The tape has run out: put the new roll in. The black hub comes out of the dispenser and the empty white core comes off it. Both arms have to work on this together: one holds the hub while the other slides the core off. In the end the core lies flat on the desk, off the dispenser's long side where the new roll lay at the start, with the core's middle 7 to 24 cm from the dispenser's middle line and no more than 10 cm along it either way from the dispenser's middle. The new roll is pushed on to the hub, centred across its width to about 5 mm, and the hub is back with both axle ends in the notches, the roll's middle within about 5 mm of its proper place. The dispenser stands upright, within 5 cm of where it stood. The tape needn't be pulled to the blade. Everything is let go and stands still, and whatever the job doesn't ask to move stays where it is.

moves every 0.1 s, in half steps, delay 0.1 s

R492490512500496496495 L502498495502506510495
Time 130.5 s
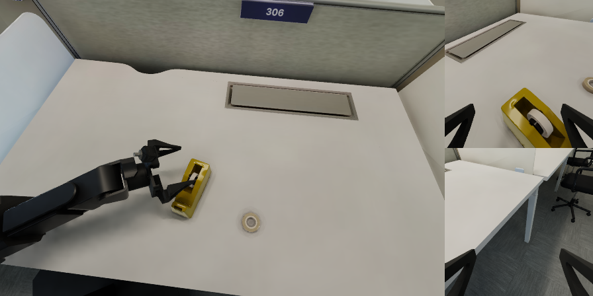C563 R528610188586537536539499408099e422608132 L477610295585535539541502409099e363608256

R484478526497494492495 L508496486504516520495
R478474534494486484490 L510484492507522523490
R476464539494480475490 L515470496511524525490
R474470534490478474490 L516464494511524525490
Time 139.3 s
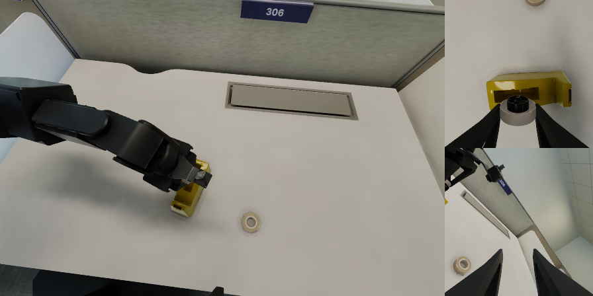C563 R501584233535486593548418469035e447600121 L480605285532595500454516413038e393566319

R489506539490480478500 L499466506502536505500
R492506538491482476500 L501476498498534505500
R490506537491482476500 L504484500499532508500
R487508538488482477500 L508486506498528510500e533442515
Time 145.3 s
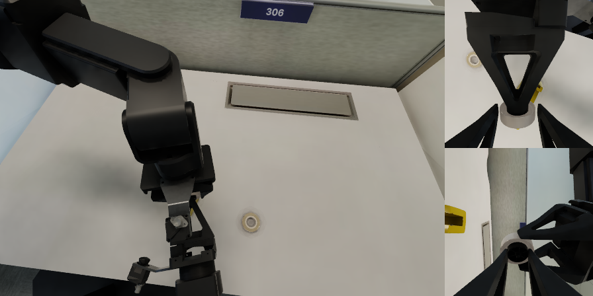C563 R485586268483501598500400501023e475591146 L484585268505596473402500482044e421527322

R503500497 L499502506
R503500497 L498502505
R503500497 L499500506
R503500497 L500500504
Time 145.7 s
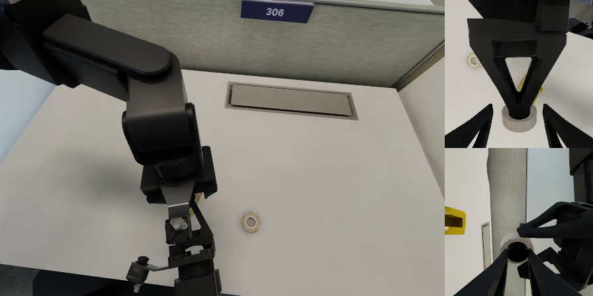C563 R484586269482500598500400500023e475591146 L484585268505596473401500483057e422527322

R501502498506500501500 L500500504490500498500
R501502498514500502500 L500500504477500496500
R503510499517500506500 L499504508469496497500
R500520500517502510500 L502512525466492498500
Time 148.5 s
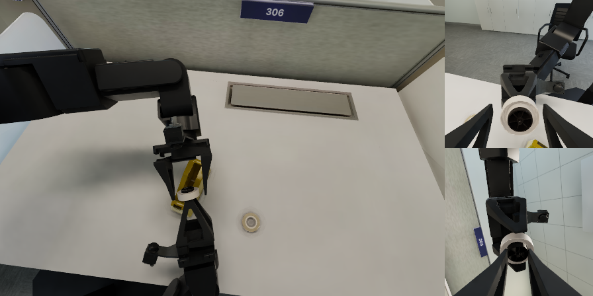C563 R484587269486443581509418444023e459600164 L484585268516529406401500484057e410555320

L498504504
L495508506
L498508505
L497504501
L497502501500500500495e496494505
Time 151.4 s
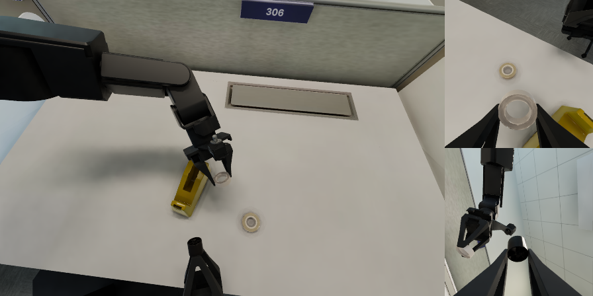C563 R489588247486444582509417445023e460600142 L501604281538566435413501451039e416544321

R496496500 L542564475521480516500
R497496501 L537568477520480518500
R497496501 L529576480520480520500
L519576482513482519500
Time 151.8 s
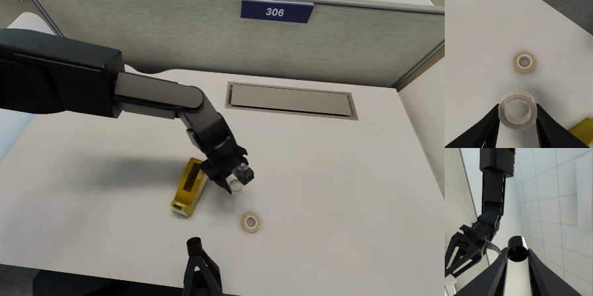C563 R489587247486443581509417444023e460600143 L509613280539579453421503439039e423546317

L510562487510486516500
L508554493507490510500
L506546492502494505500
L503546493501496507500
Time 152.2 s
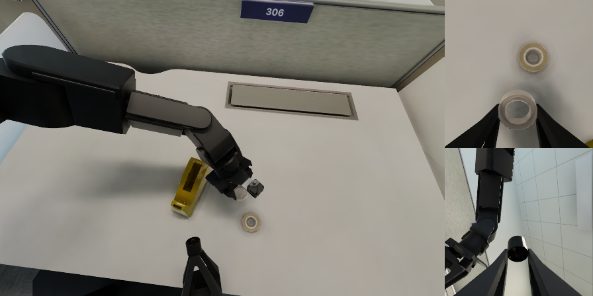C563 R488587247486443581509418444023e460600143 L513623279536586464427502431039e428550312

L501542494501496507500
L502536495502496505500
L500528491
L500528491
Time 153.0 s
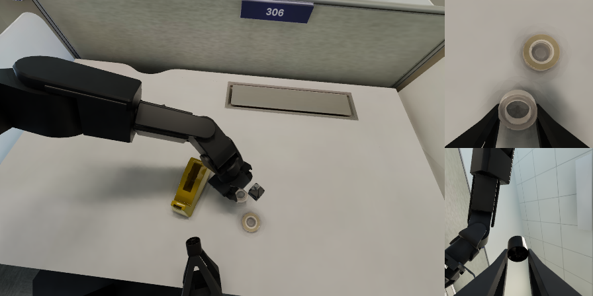C563 R488587247486443581509418444023e460600143 L514630279536587466429501430039e431552309

L498520490501500503529
L498516490499500502519
L499516488
L498516490
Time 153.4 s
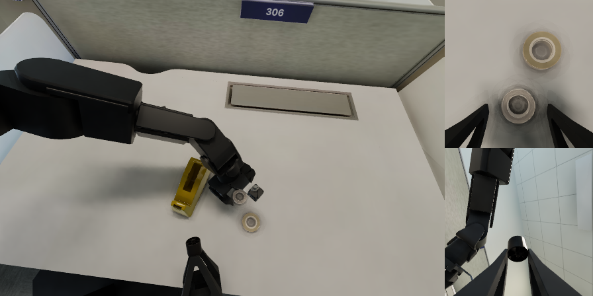C563 R488587247486443581509418444023e460600143 L513631279536587466429502430067e431553309

L498516490
L497512492
L500506496
hold
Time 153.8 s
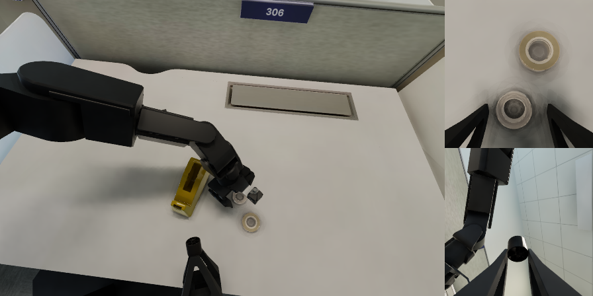C563 R488587247486443581509418444023e460600143 L513633278535587466429501430067e431554308

hold
hold
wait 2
L500488500
L500474500
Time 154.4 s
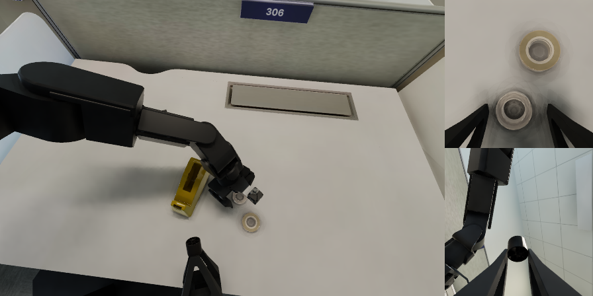C563 R488587247486443581509418444023e460600143 L513633278534588466429501430067e431554308

L507454485
L512438468
L526440446496504494500
L535454437495504491500
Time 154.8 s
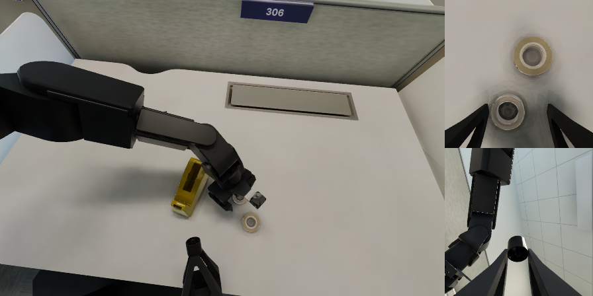C563 R488587247486443581509418444023e460600143 L513630275532589468430499429067e432554307

L530472433496504494500
L521478435495508496500
L516490446494506495500
L512504464495504496500
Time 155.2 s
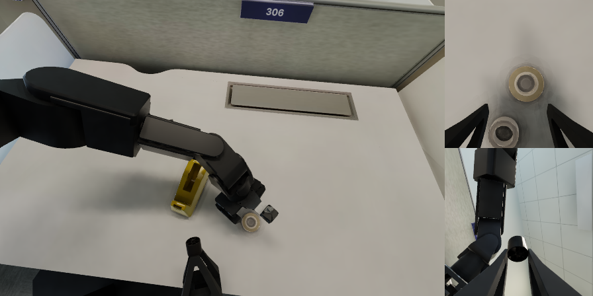C563 R488587247486443581509418444023e460600143 L518628267534588467430500429067e435554304

L511510466
L509516471
L503516488
L500516500
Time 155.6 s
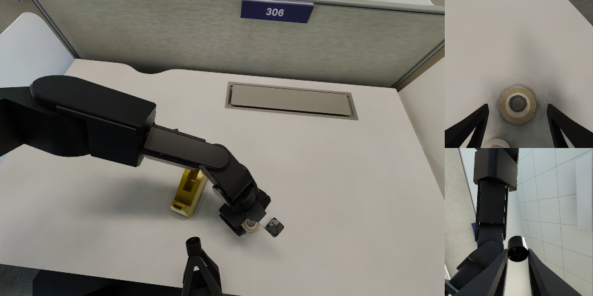C563 R488587247486443581509418444023e460600143 L520628261535587465428501430067e438555301

L498516504
L498518499
L498520499
L498520499
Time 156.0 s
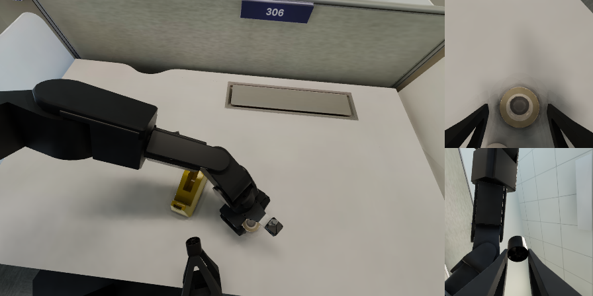C563 R488587247486443581509418444023e460600143 L521631261536587465429501430067e438556300

L497512501
L497506501e494510499
hold
L500500496
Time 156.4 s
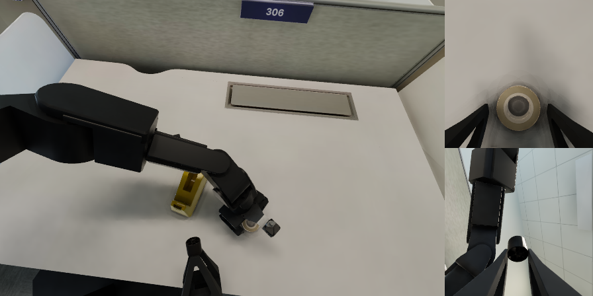C563 R488587247486443581509418444023e460600143 L520633262535587466428501430067e439557299

L503496497
L503494497
L503494499
L503496499
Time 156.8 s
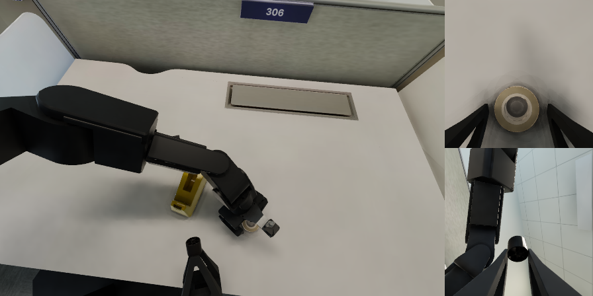C563 R488587247486443581509418444023e460600143 L520634261535587465429501430067e438558299

hold
hold
L503500499
L503502497
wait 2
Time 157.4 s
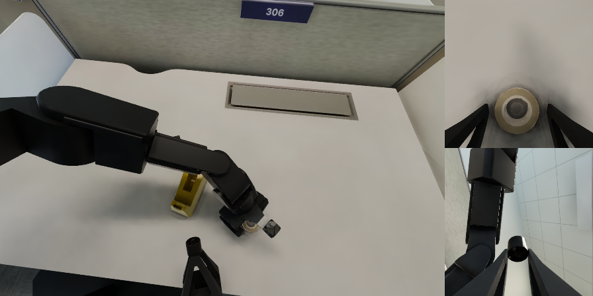C563 R488587247486443581509418444023e460600143 L520634261535587465429500430067e438558299

L501502503500498500495
L500502504500498500495
L499502502500500500490
L499502502500500500490
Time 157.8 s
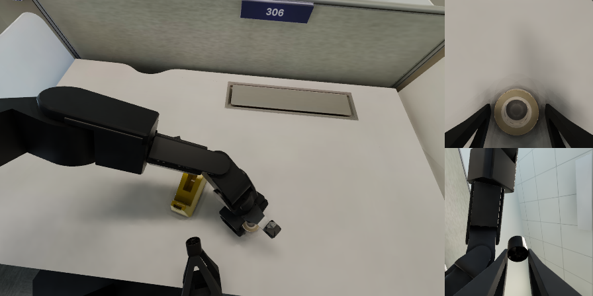C563 R488587247486443581509418444023e460600143 L521634260535587465429500430060e439558298

L499500502500498500490
L499500502500498500490
L498500499500500500490
L496502498500500500490
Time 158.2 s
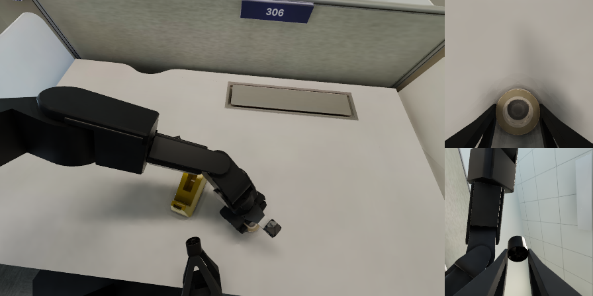C563 R488587247486443581509418444023e460600143 L521634261535587465429500430047e439558298

L498500499500500500495
L496500498500502500495
L496480500500502500495
L497458501498502499505
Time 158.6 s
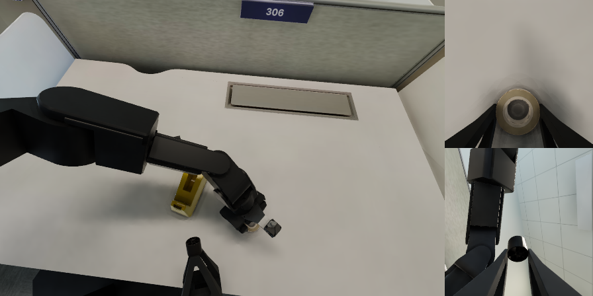C563 R488587247486443581509418444023e460600143 L521634261535587466429500429047e438558299

L492430499494510493500
L489414510491514487500
L494414517493512486500
L488418521491516485500
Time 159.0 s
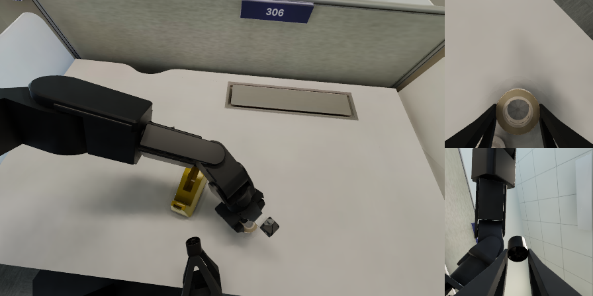C563 R488587247486443581509418444023e460600143 L518627260534585460426498433047e435556303

L475420513485522484500
L474428523489518486500
L469430534489516486500
L465428528486520487500e459478538
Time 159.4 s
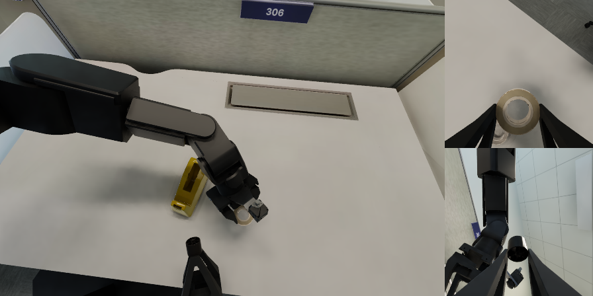C563 R488587247486443581509418444023e460600143 L513615263535579450419498442047e429552310

L465434528488518488500
L467436529486516487500
L456440530486520487500
L465440533490516489500
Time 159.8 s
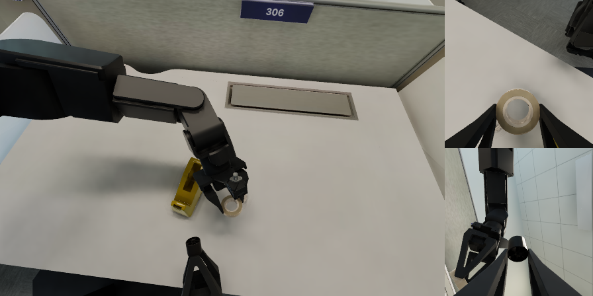C563 R488587247486443581509418444023e460600143 L504603268531569434411497455047e422548317

R498500514 L466436535489516491500
R496500529 L463430529485520489500
R494500537 L469440539489514491500
R496504553 L469444545488512492500
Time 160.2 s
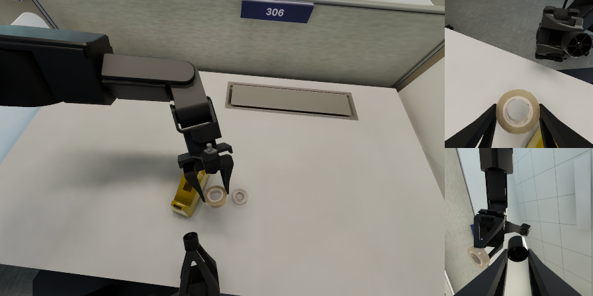C563 R487586249486442580510418443023e459601144 L497594270525560424405498468047e418545320

R499506565 L467444544485512493500
R498498573 L472446547485508493500
R500494564 L474458539492504494500e477470518
R505500548 L478466525495500498500e478462521
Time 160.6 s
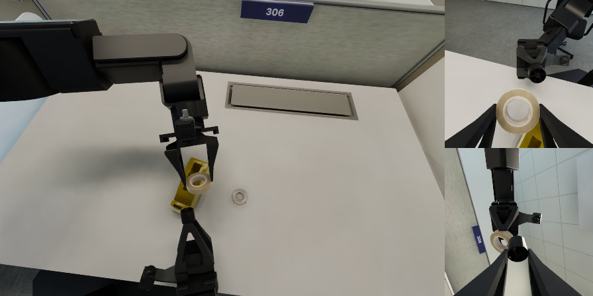C563 R485587260488442580511419443023e458601155 L488583275517548414402500480047e413544323

R506504540 L466478517504506502500
R504502535 L471472500499508497500
R505498528 L480478495499508497500
R506498516 L487488494e494472508
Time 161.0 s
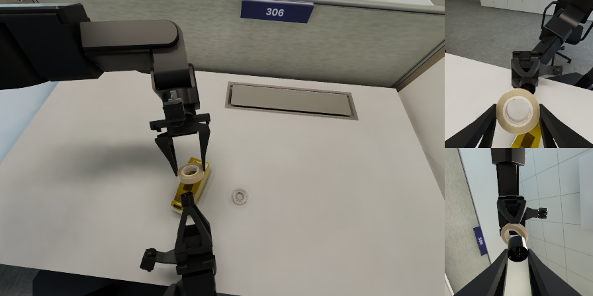C563 R484587267488442580511419443023e459601161 L484580278516547413402499481047e410540325

R507498508 L493494490e497468507
R508496506 L492500490505504498500
R508496506e523488502 L493496486
R508496506e524488500 L493500486
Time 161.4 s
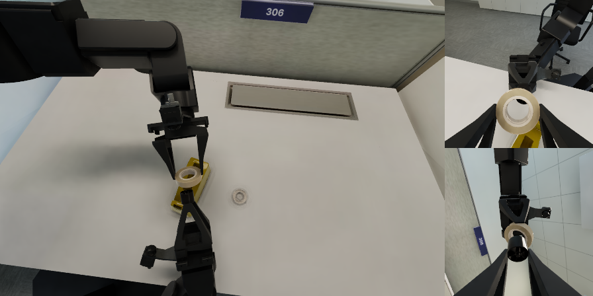C563 R484587268488442580511419443023e459601162 L484580277516546412402499482047e411537326

R507496503 L491500487e500474504
R511504496 L489500491e500474504
R506506496 L488496501507504499500
L494490504
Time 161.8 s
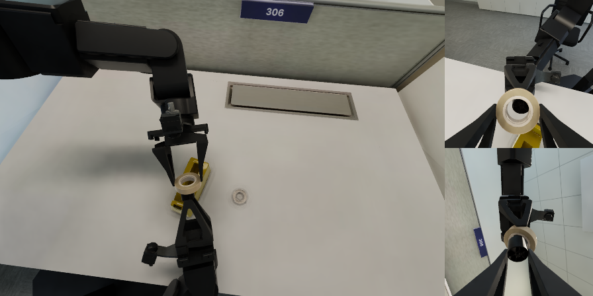C563 R484587269486443581510418444023e461599163 L484581274515545412402499482047e411535326

L495490502
L495488502
L497492503
L497496501
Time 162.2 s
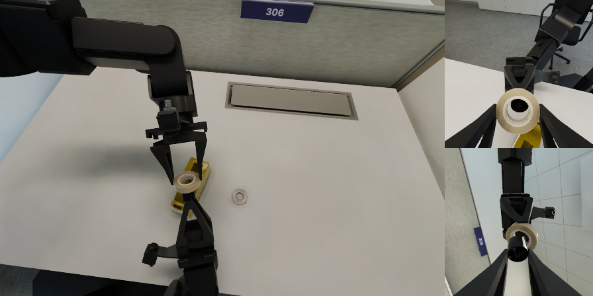C563 R485587269487443581510418443023e461599163 L483580274516545412402500483047e411534326

hold
hold
hold
hold
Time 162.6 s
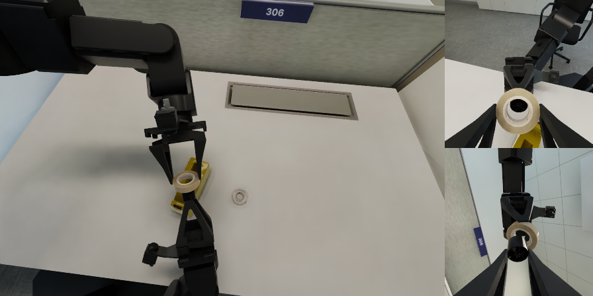C563 R485587269487443581510418443023e461599163 L483580274515546412401501483047e410534326

L502502496502500501500
L502504490
L502504486502502501500
L500506485504502502500e512480499
L502504481e514476498
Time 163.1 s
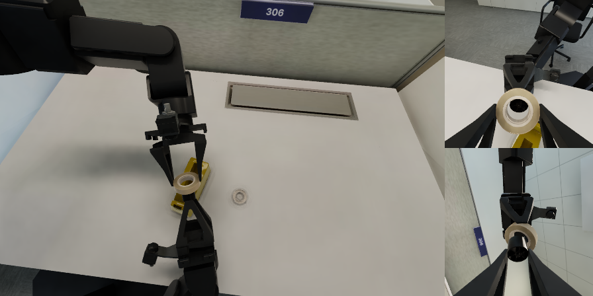C563 R485587269487443581510418443023e461599163 L484581274516548414402500482047e411533326

L498502484
L498502490
L499504493
L501502494
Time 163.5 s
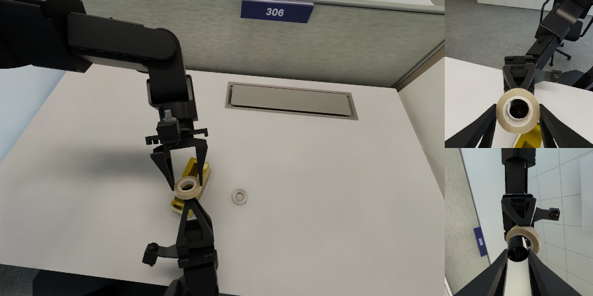C563 R485587269487443581510418443023e461599163 L484581272515549414401501483047e412530326

L500502496
L500502496
L500502496
L500502496
L500500496
L500500496
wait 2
L498508499
L497516503502500501500
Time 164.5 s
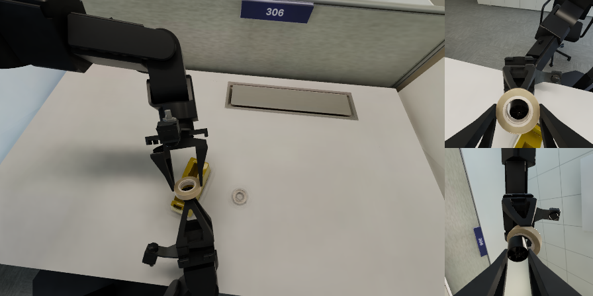C563 R485587269487443581510418443023e461599163 L484581272515549414401500483047e412530326

L495520506
L497518507
L499516508e504494500
L500518511e507490499
